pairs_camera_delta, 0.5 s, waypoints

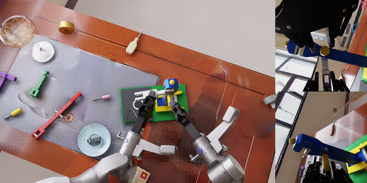R 120 44 976, -50 -72 49, 50 22 84, 24. L 51 13 1009, 41 -90 16, 26 29 92, 25. Camera 1093, 0 -31 -95

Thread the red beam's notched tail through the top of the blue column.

R: position x=+13 y=+18 z=-11 rotation rx=-0.1 ry=+0.1 rz=+0.1 grip=-1 | L: position x=-40 y=+38 z=-2 rotation rx=-0.4 ry=-6.2 rz=+8.1 grip=-1
